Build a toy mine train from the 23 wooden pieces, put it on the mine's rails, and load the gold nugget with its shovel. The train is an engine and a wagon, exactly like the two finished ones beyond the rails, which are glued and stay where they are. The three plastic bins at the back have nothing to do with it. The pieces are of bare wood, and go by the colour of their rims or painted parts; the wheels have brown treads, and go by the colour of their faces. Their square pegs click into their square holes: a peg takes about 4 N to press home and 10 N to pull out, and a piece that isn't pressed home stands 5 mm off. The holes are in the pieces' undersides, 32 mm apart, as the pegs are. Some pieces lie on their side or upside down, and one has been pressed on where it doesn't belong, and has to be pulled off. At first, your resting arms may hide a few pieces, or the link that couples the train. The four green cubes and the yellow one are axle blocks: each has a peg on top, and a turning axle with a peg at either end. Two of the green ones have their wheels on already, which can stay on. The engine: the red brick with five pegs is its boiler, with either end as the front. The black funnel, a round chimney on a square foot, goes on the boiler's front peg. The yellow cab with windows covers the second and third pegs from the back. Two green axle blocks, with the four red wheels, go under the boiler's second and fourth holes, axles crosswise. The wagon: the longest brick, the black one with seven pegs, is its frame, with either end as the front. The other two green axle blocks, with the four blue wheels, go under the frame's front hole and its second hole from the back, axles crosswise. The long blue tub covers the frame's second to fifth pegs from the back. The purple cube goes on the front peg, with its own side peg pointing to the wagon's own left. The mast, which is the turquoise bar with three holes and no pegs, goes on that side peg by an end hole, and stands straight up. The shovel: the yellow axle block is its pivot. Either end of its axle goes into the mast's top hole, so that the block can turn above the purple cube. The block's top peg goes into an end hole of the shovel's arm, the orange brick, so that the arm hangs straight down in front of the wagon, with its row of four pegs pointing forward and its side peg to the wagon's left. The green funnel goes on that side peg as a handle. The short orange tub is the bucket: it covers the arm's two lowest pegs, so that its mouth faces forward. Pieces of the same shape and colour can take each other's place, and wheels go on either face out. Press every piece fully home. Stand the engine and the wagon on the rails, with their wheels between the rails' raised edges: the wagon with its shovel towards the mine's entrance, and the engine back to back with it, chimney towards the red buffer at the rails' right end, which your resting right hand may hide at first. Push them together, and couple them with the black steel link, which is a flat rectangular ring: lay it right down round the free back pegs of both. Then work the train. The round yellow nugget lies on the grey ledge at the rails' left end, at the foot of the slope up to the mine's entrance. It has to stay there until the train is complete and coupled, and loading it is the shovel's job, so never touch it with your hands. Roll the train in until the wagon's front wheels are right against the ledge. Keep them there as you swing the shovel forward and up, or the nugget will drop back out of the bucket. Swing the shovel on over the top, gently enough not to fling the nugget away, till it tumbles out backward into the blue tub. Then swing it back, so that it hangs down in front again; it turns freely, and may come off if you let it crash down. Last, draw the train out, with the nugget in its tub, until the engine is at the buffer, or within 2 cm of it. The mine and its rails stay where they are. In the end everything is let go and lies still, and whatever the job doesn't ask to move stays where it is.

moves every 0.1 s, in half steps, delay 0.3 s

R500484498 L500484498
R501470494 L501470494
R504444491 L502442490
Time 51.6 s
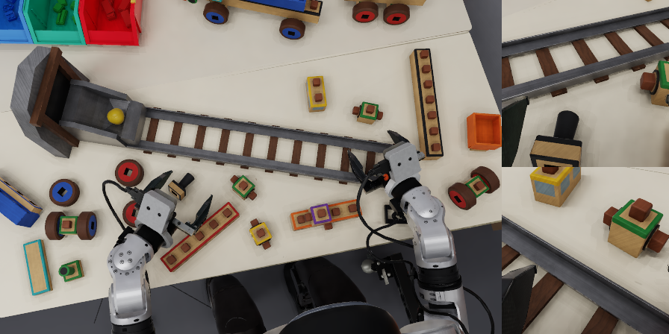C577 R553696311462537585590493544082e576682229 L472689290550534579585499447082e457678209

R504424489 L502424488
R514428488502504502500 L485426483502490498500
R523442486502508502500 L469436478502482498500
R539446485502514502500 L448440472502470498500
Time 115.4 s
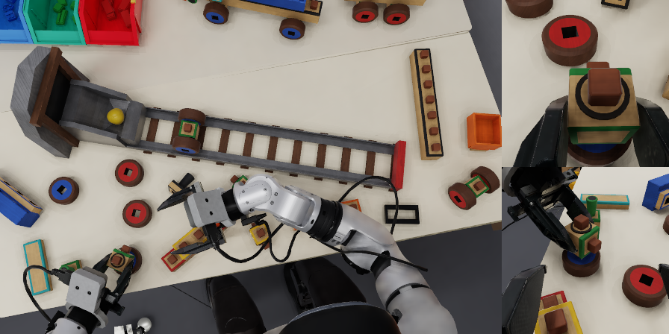C577 R463678266408525468466496594070e544671261 L443695258534550579592499460031e452659185

L498502500
L498508498498500500490
L497516493494500499490
L497522491492498499490
L498526489490498498490
L498528487490498498490
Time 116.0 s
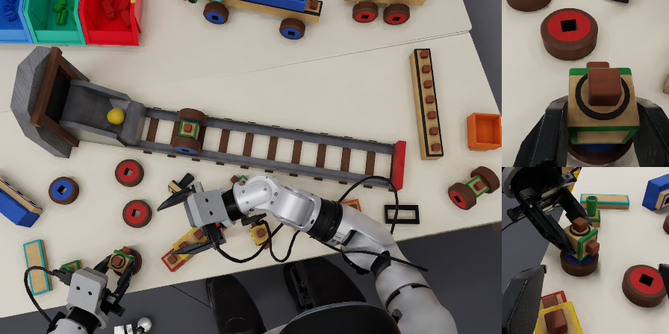C577 R463678266408525468466496594070e544671261 L443695257534551579592499461031e452660185

L498524487490498498490
L500520488492498499490
L500520490492498499490
L500518490492496499490
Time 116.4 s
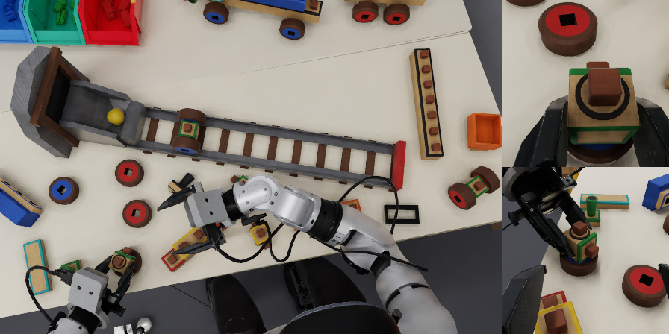C577 R463678266408525468466496594070e544671261 L443697257535551579592498460031e452660186

L498518489491496496490
L498506498496498499490
L499492506504500501490
L499494504
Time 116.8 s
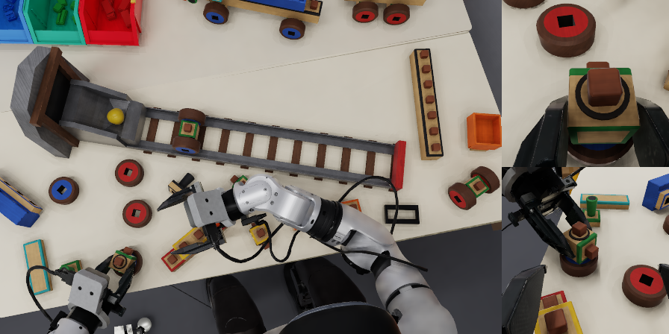C577 R463678266408525468466496594070e544671261 L443697257535551579592499460031e452660186

L500496502
hold
hold
hold
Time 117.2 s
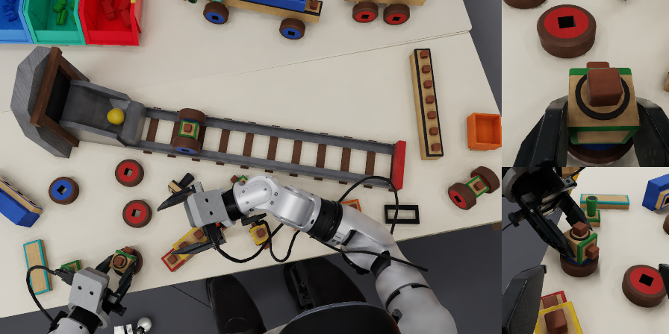C577 R463678266408525468466496594070e544671261 L443697258535550579592499460031e452660186

hold
R500500500500500500478 L498490502
R500500500500500500478 L498482502
R500500500500500500486 L500468502
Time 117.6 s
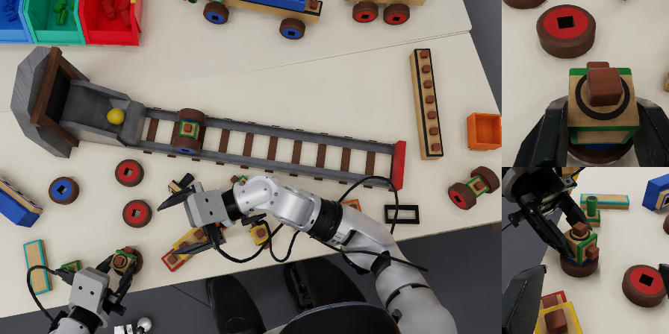C577 R463678266408525468466496594070e544671261 L443697258535550579592499460031e452660186

L499456504
R521484510496510497500 L499466504
R541468520495520495500 L499480504
R562460529491528494500 L499492504
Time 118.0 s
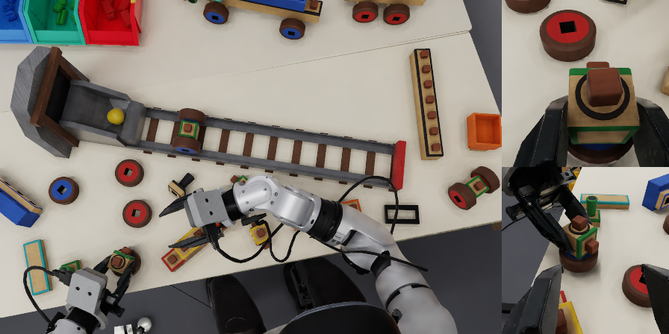C577 R463678266408525468466496594048e545671262 L443694257535551579592499460031e452659185

R570466531491532494500 L500496502
R562474526491528494500
R564478528493528495500
R569482533491530492500
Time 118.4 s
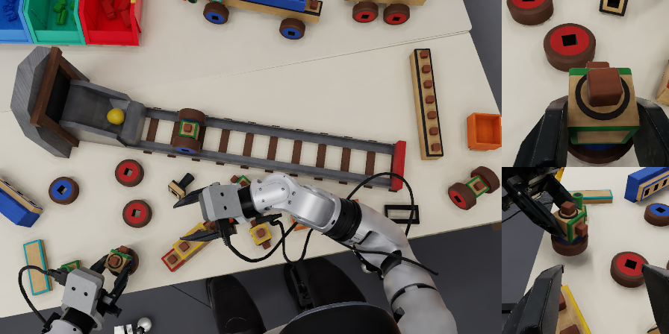C577 R470674269406528479478498597048e551672262 L443691258535551579592499460031e452657184

R566486530491528494500
R566488530491530492500
R572492531491532492500
R566494530493530493500
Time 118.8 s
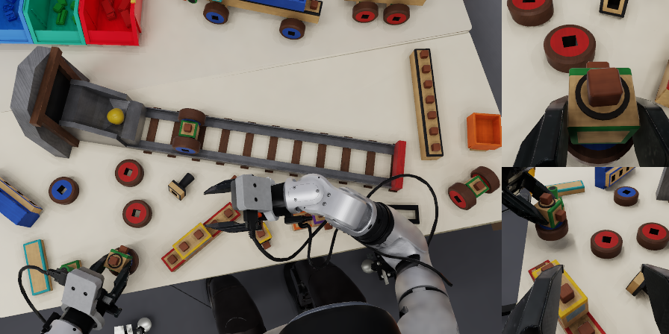C577 R481670274405531494495503600048e559673261 L443691258535550579592499460031e452657184

R570496531493530493500
R573496534491532492500
R570500531491530492500
R570502529491530492500
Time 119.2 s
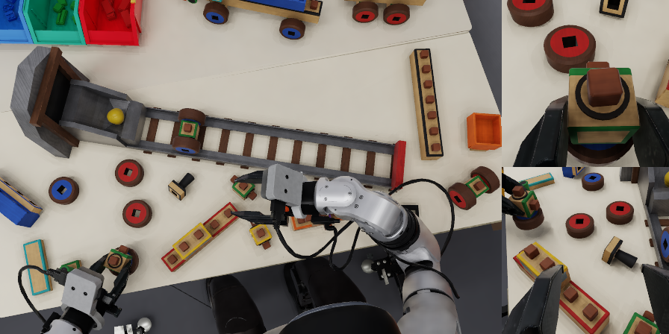C577 R492668279407535509512506599048e564673259 L443691258535550579592499460031e452657185

R576504532492532490500
R570506529492528490500e532492492
R572508529490530490500e534490492
R574508530487532492500
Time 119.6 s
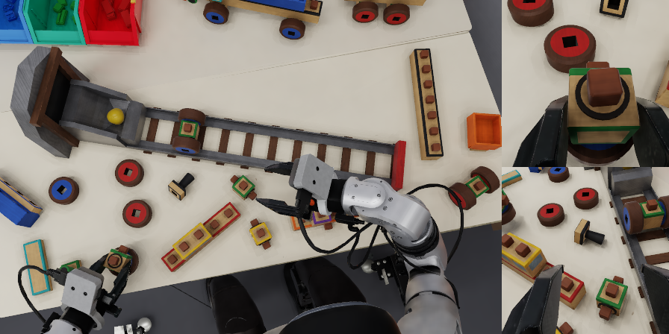C577 R504667284411539524530509595048e567674257 L443691258535550579592499460031e452657185

R564508526489528494500
R570510527489528494500
R574512530489532492500
R568512527489528494500
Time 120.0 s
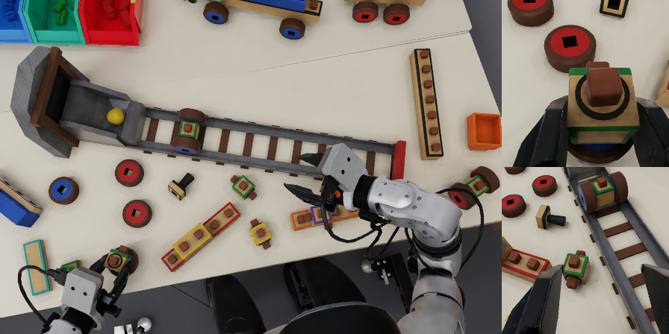C577 R515668290419544539547509588048e572672256 L443691258535550579592499460031e452657185

R566512526489528494500
R574514532489532494500
R570512529491530494500e545474476
R572514529491530494500e548470472
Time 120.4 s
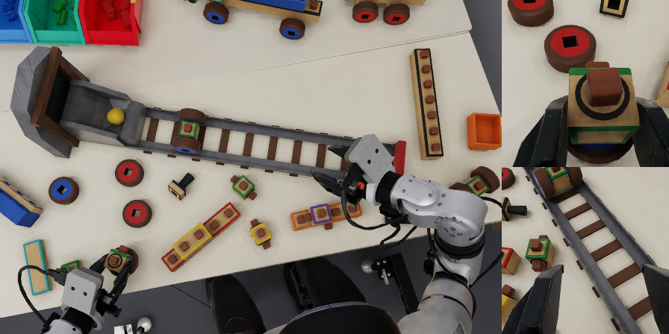C577 R527669294429550549561510578048e578670254 L443691258535550579592499460031e452657185

R573514534491532494500
R562514529491528496500
R570518531491530494500
R579520535491534492500e533470477
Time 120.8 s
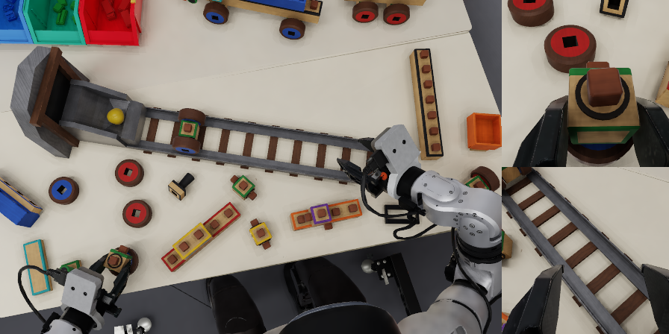C577 R539671300441555559575509566048e585666250 L443691258535550579592499460031e452657185

R579520535491534492500e535466478
R575522536493532493500
R569526535492532497500
R575526534493532493500
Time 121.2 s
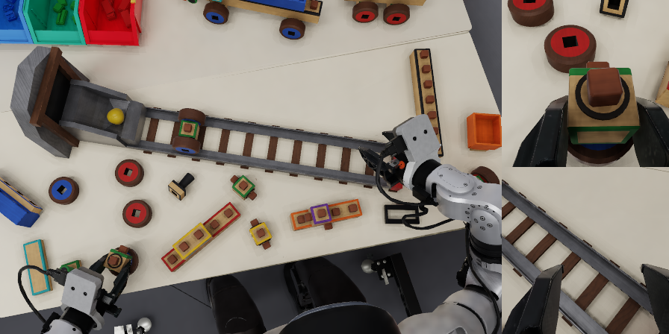C577 R550674305455560566585508552048e588664248 L443691258535550579592499460031e452657185

R579528535492532490500e511480496
R583532535492534490500e511480498
R581534535492534490500
R575538534493532493500
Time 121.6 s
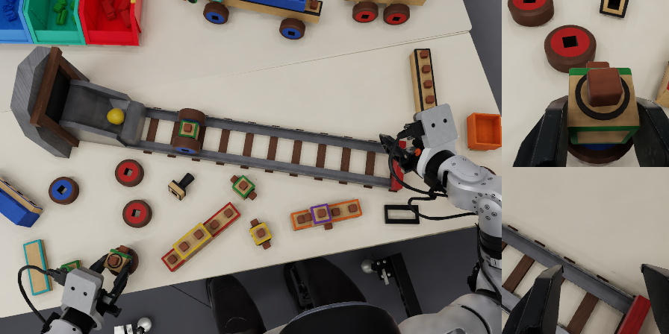C577 R560677310467564570593507537048e591661246 L443691258535550579592499460031e452657185

R574534532494530491500
R568534527493526493500
R557530523495522493500
R544520514497516495500
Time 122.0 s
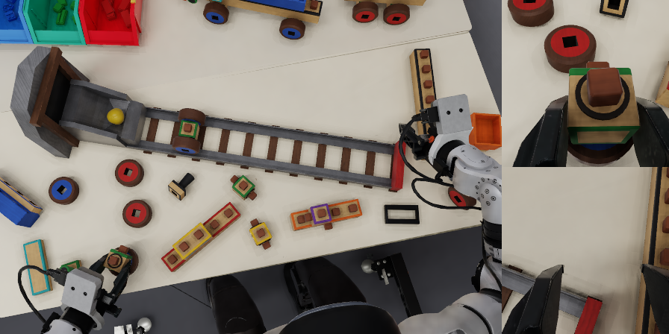C577 R571683316482568571598504520048e591659247 L443691258535550579592499460031e452657185

R535518510497512495500
R531516508499510496500
R529516509499510496500
R525516507499510496500
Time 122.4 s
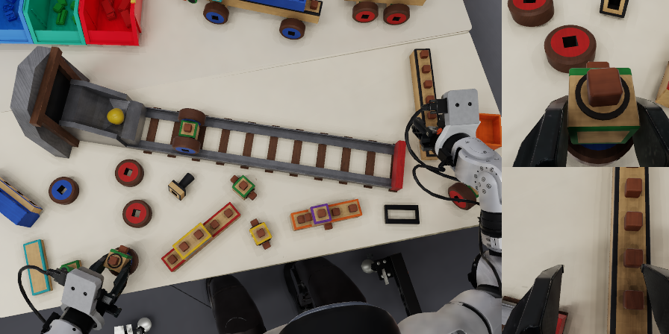C577 R578688320491570571599502510048e590659249 L443691258535550579592499460031e452657185

R526514505498510498500
R526512505498508498500
R525510507499508496500
R521510506499508496500
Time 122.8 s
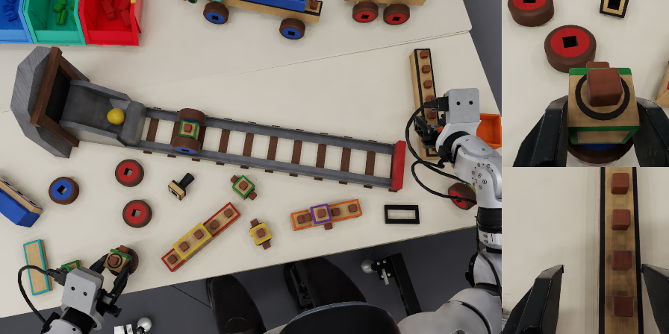C577 R581691321495571570600501507048e589660250 L443691258535550579592499460031e452657185

R520506502500506498500
R518502499
R516498499
R516498499
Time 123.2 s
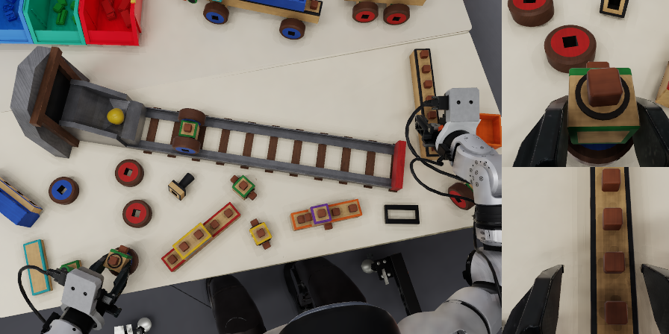C577 R582693322497571570600500504048e589660250 L443691258535550579592499460031e452657185

R516498499
R513498498
R508498499
R504498501
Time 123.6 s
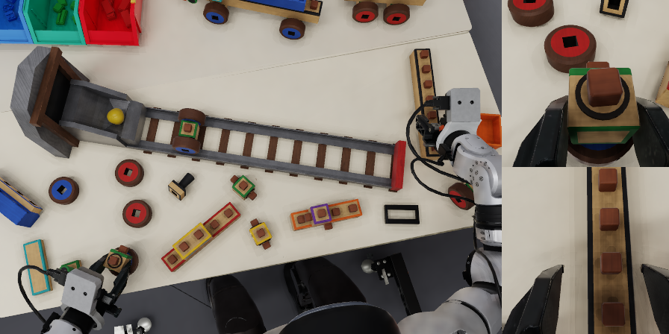C577 R583693322498571570600500503048e589660250 L443691258535550579592499460031e452657185

hold
hold
hold
hold
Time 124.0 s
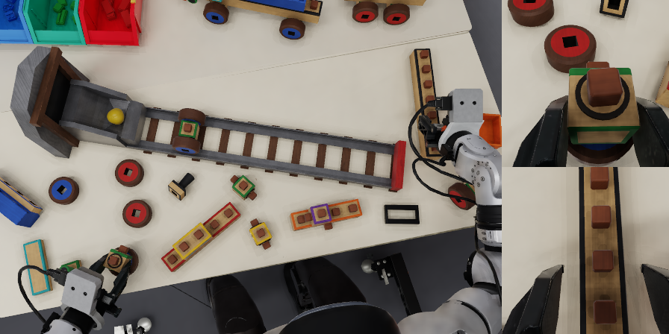C577 R584693322499571570600499502048e589660250 L443691258535550579592499460031e452657185

R501502504
R500506510
R499510514
R498514514500498498500
R496518511
R496516511
R496516511
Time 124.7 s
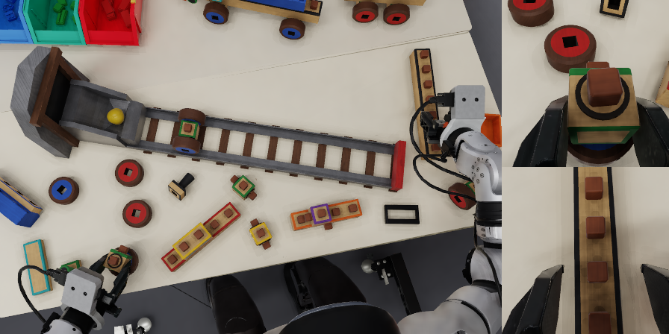C577 R585693324499571571600499502048e588660251 L443691258535550579592499460031e452657185

R496516511500500500500
R494518511
R494516513
R494516513
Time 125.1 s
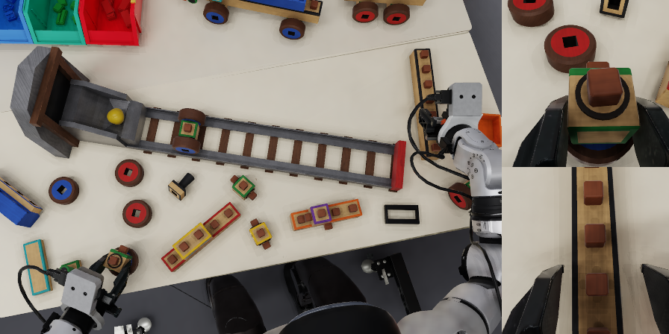C577 R585695326500570571600499502048e587660253 L443691258535550579592499460031e452657185

R494516511
R494518509
R494516509
R494518511
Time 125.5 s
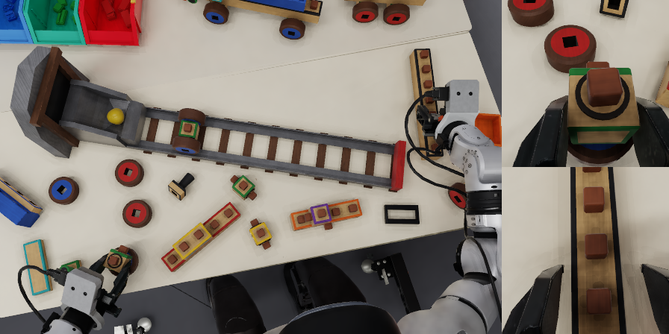C577 R585697329500570572600499501048e585660255 L443691258535550579592499460031e452657185

R494518511
R494518513
R494516511
R493512505
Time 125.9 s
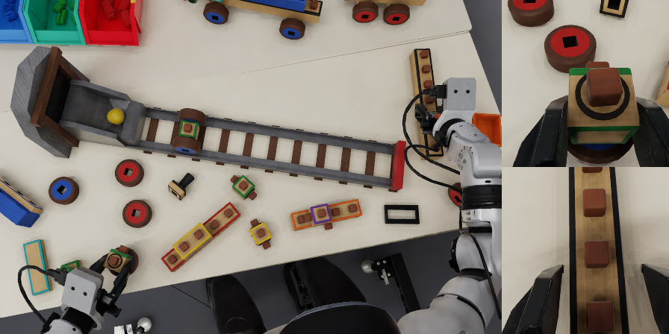C577 R585699330500570572600499501048e584660256 L443691258535550579592499460031e452657185

R494508501
R492506501
R492506501
R492504501
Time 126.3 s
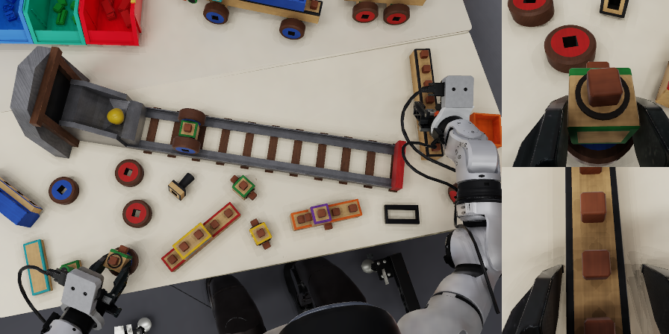C577 R586700332500570572600499500048e582660258 L443691258535550579592499460031e452657185

R492502501
R496500501
R496500501
hold
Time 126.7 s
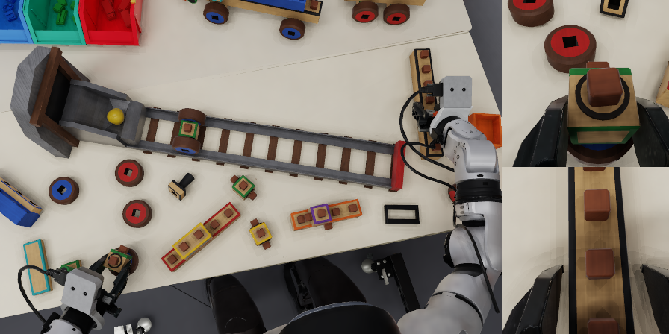C577 R585701332500570571600499501048e582660258 L443691258535550579592499460031e452657185

hold
hold
hold
R500500498502500500460
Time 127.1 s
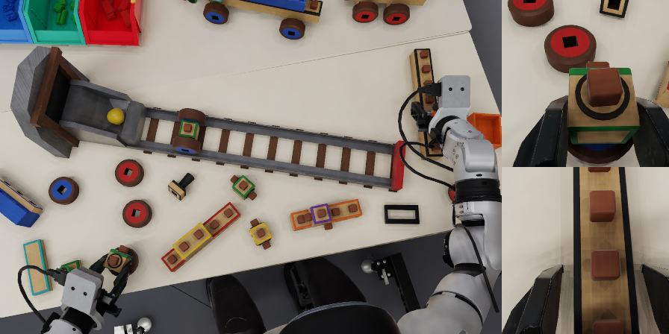C577 R584701332500570571600499502048e582660258 L443691258535550579592499460031e452657185

R500500500502500500460
R500498500502500500465
R502500500500500500470
R502500500500500500470
R502500500500500500470
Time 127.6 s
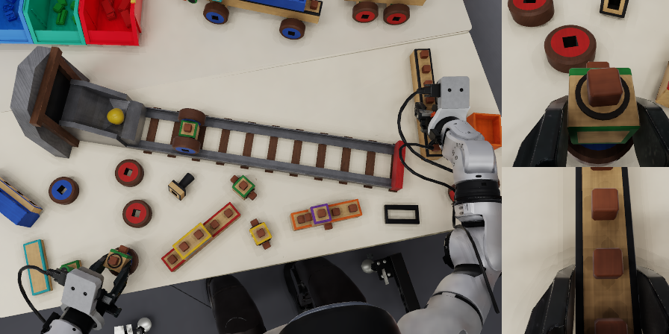C577 R584701332499570571600498502031e582660258 L443691258535550579592499460031e452657185

R502490500
R502482500
R500468500
R497454504
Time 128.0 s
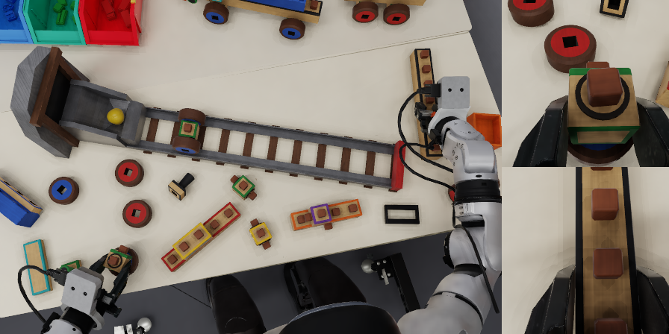C577 R584701332499570571600499502031e582660258 L443691258535550579592499460031e452657185

R475446502504494509490 L512488510504506499490
R452444495503490517490 L525476521508510499490
R435444490504484525490 L539466531513514498490
R429444487503484529490 L543462534514516499490
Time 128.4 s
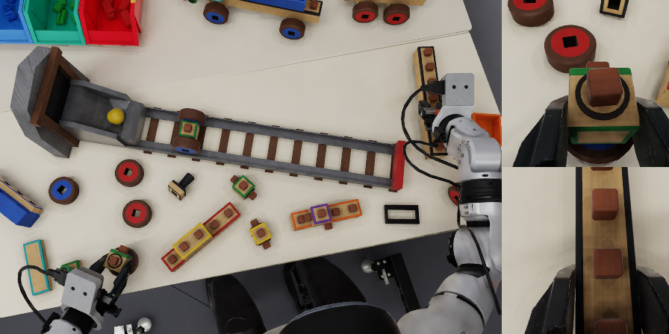C577 R584697332499571571600498503031e583659258 L443690258535550579592499460031e452657185

R437450489504486525490 L539466530514514499490
R435448490503484527490 L541468530513514498490
R431448489503482529490 L545470533513516498490
R437454491503484527490 L541472530513516498490
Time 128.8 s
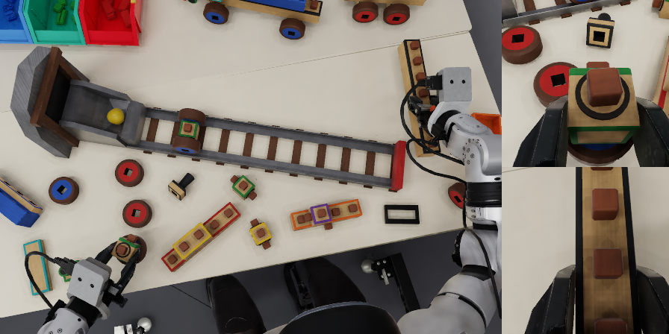C577 R574689330485569571599511510031e584658257 L448685263541544580588503453031e450657186

R433450490503484527490 L541476530513516498490
R427450489503482529490 L545474533515516497490
R435454488503484527490 L541476530513516498490
R433456488505482527490 L542478528513516498490
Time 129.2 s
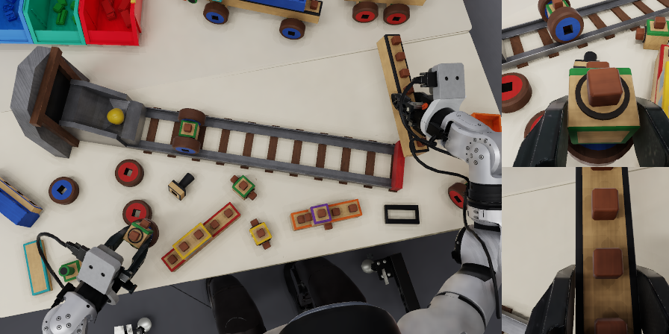C577 R564682328469565570595525518031e584657258 L455679268548538579584507446031e449658190

R429452487505482529490 L545478531513518498490
R435458488503484527490 L542480528513516498490
R433456488503482527490 L542484528513516498490
R429456487505482529490 L545484531514516499490
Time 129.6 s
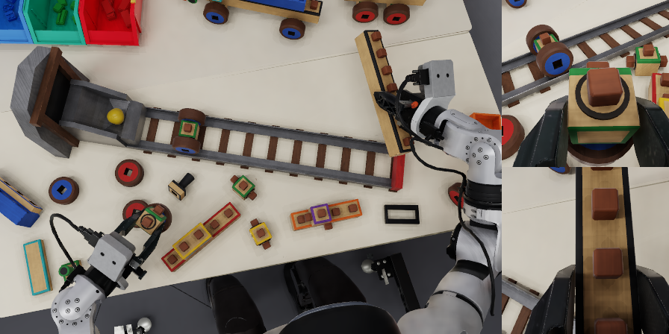C577 R554675327454559567588539526031e582658259 L461675274555531578579512440031e447660194

R435460486503482527490 L540486528513514498490
R433460486503484527490 L539490530510514500490
R430456485505482527490 L543490532513516498490
R431462486503482527490 L539490530512514500490
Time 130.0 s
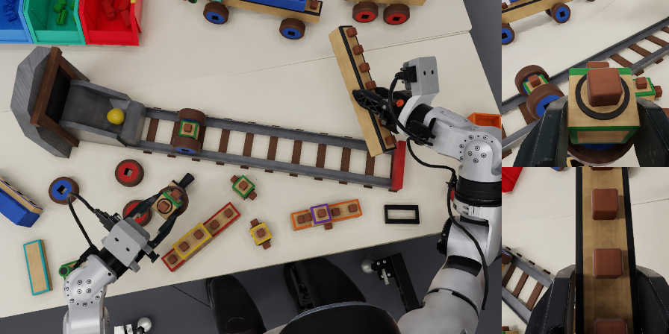C577 R543670325440550563579552534031e579659261 L468670280563523575573517434031e446662200

R433460486505482527490 L540496528510514500490
R426458484505482529490 L545494533512516500490
R430462483503484527490 L543492530512516500490
R428460483505484527490 L546496529512516500490
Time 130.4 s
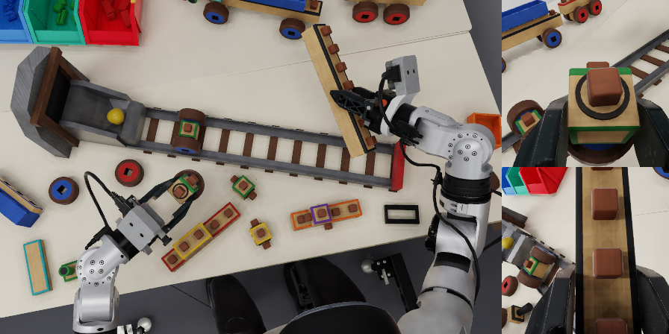C577 R532665323429540557567561541031e575661263 L475668285569517571567522429031e446665208

R426458482505482529490 L547496531512516500490
R426460482505482527490 L547494531514516501490
R426464481504482525490 L546496529512516502490
R430470481502484523490 L544498526512514502490
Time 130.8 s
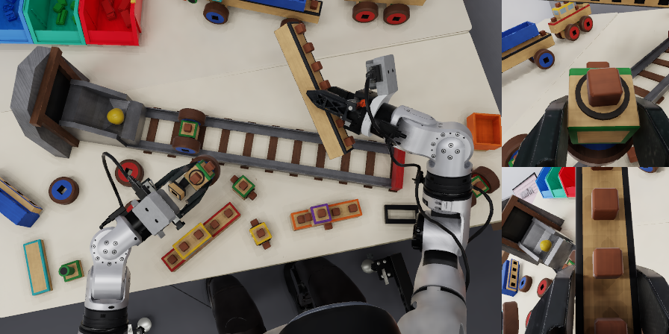C577 R521660321419528552554570546031e570664264 L482666291575511566561527426031e447668215

R434472482502486521490 L542496524510514502490
R446476484503488517490 L535496519508512501490
R462482487504490513490 L526496513506508503490
R468484488504490511490 L523496510506508501490
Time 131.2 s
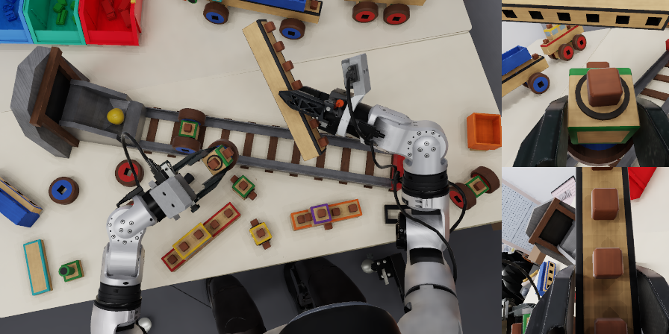C577 R509655318412516545540576551031e564665265 L489664296580505560556532424031e450670223

R469484490503492509490 L523494510508508501490
R468484488503492509490 L523492510508508501490
R470486488503492509490 L521494508506506501490
R474486489503492507490 L519494506506506501490
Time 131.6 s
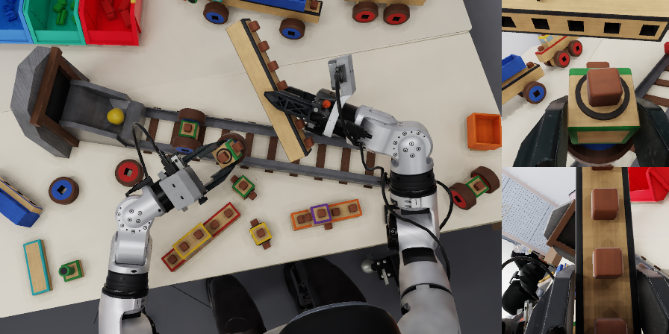C577 R504654317410509542533578553031e561666266 L492665298582504557553534422031e452671227

R474486489503492507490 L521492506506506501490
R474486489503492507490 L521490508506506501490
R476488487503494507490 L519492506506506501490
R481488491503494505490 L514492502504506501490
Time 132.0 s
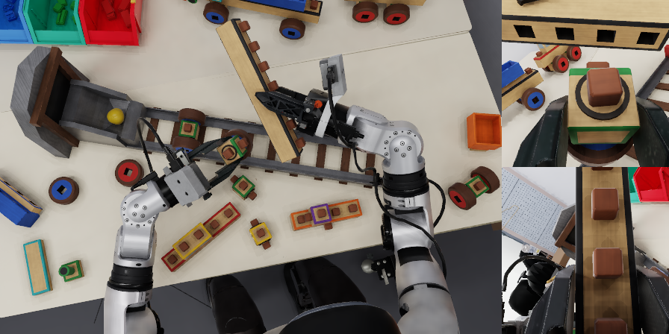C577 R501653317409506540529579554031e559666266 L494665300583503556552536422031e453672229

R486488489504496503490 L512492500504504503490
R489492492 L512490500504504503490
R489490492 L512492500
R490490490502494502490 L510492500
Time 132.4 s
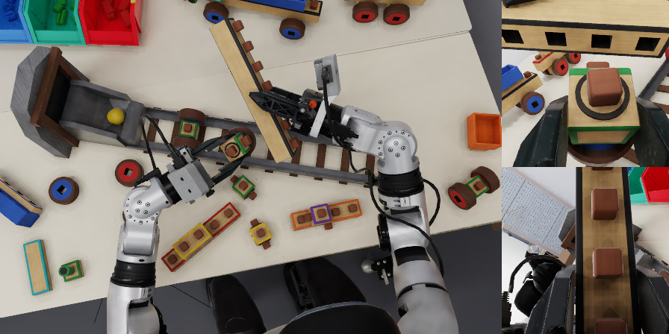C577 R499652316408504539526580554031e558666266 L495665300583502555551537422031e454672230

R490490490502494502490 L508494499
R492492490 L506496499
R493494493 L504496499
R497496495
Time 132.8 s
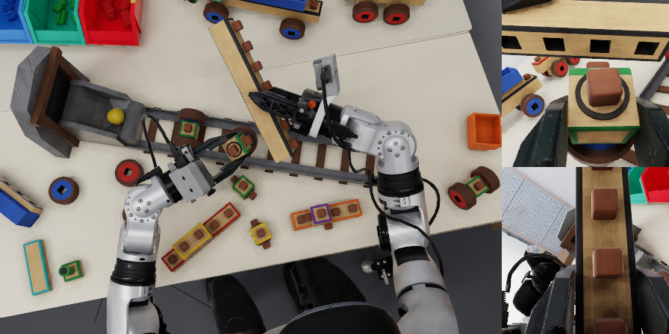C577 R498652316408504539527579555031e558666266 L496664301584503554550538422031e454672231

R498498498
hold
hold
hold
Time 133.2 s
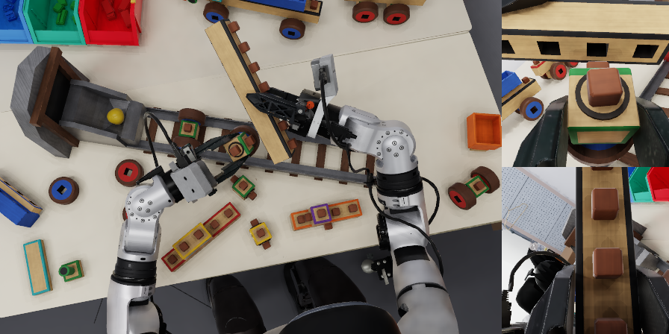C577 R498651315407503538525579555031e558666266 L496663300584502554549539422031e454672231

hold
R494500501498498500490
R488502500494494497490
R488504500492494497490
R489510496494496497490
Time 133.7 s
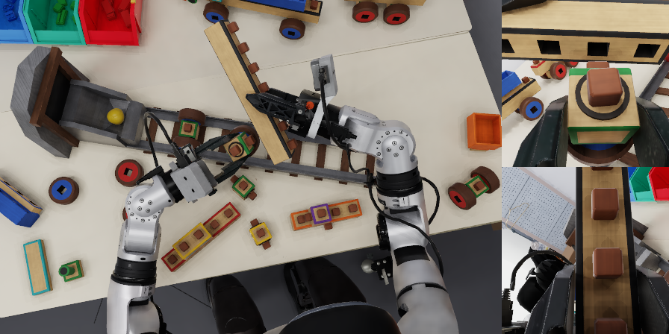C577 R497651315407503537525579556031e557666266 L496664300584502554549538422031e454671231

R489510496
R491508496
R496506499
R502506502
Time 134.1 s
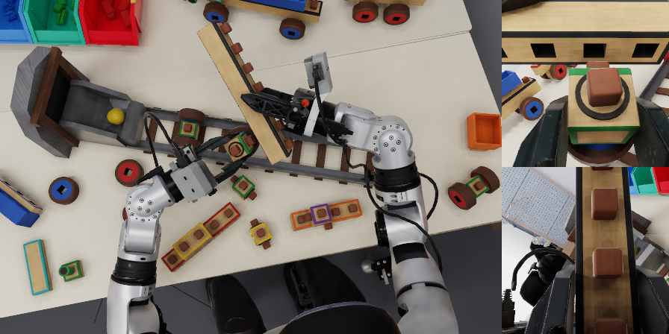C577 R495651315406505534524581554031e556664267 L496664300584502554549538422031e454671231

R502506502
R502506502
R502506502
R500504502
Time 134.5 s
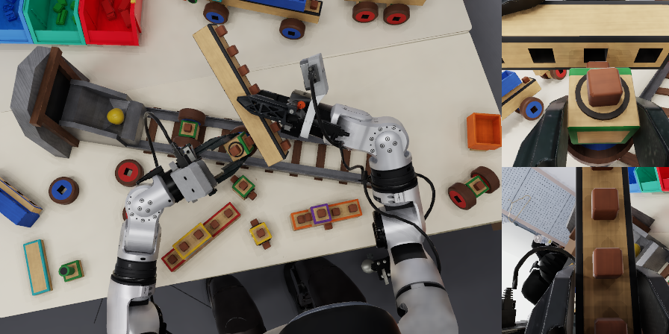C577 R494651314406505533523581554031e556665267 L496664300584502554549538422031e454671231

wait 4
R500502500
R498504498
R496504497
R494502497
R494502499
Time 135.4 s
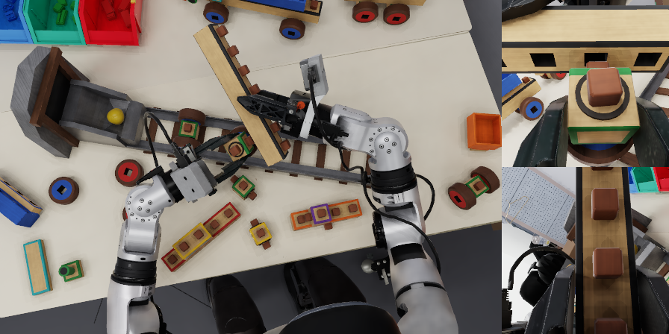C577 R494652315406505534524581554031e556665267 L496664300584502554549538422031e454671231

R494504499
R496502499
R496502497
hold
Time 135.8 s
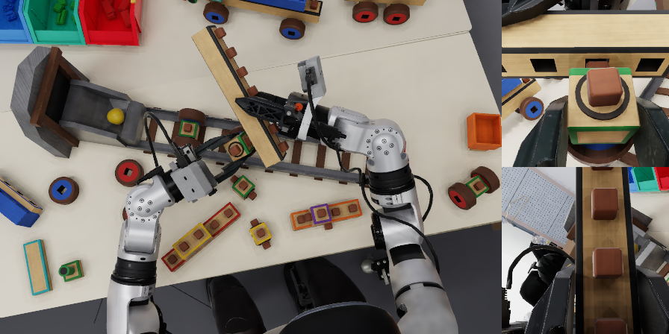C577 R493652314406505534524581554031e555666267 L496664300584502554549538422031e454671231

hold
R495502495500496500490 L502498500502502498490
R491506492 L504494499
R486510489498494498490 L506490499504502499490
R482514487496494497490 L507488497504502499490
R481518482497492495490 L511484496507504497490
